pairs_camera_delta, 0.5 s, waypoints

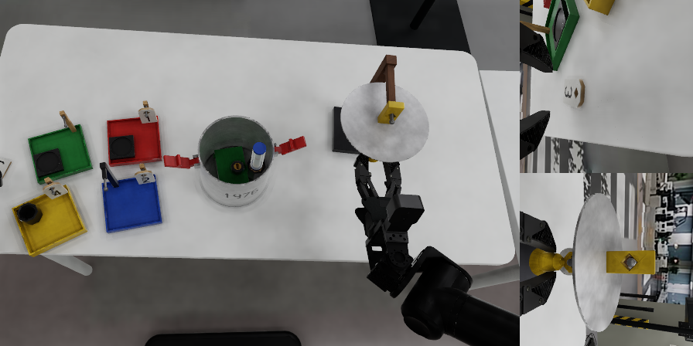R 243 -37 905, 5 -83 55, 99 10 6, 25. L -596 -7 936, 14 -46 88, -97 -25 2, 45. Camera 962, 8 -36 -93

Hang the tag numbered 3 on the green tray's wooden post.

R: position x=+0 y=+0 z=+0 grip=-25 | L: position x=-4 y=+5 z=+6 rotation rx=-0.4 ry=-0.3 rz=+0.6 grip=+1
